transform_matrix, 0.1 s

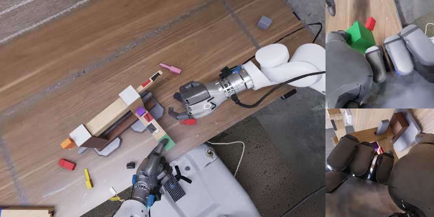R 492 -128 117, 48 32 -82, -1 -93 -37, 52, tips -26 -133 239, -25 -193 239, -4 -138 138, 19 -142 130, 32 -145 124. L 408 -25 95, 28 -96 -3, -7 1 -100, 38, tips -50 144 230, -49 191 231, -18 138 131, 4 142 127, 22 144 123. Camera 386 2 768, 18 -11 -98, -54 -84 0
right matrix: 0.878 -0.009 0.479 0.492 -0.183 -0.930 0.319 -0.128 0.443 -0.368 -0.818 0.117; gripper: 0.052; thumb: -0.026 -0.133 0.239; index: -0.025 -0.193 0.239; middle: -0.004 -0.138 0.138; ring: 0.019 -0.142 0.130; little: 0.032 -0.145 0.124
left matrix: -0.958 -0.070 0.277 0.408 -0.278 0.015 -0.960 -0.025 0.063 -0.997 -0.034 0.095; gripper: 0.038; thumb: -0.050 0.144 0.230; index: -0.049 0.191 0.231; middle: -0.018 0.138 0.131; ring: 0.004 0.142 0.127; little: 0.022 0.144 0.123

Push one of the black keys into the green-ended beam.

right matrix: 0.820 0.147 0.554 0.488 0.013 -0.971 0.239 -0.168 0.573 -0.189 -0.798 0.086; gripper: 0.051
left matrix: -0.958 -0.069 0.277 0.408 -0.279 0.015 -0.960 -0.025 0.062 -0.998 -0.033 0.095; gripper: 0.000; thumb: -0.051 0.143 0.230; index: -0.049 0.190 0.231; little: 0.022 0.145 0.123
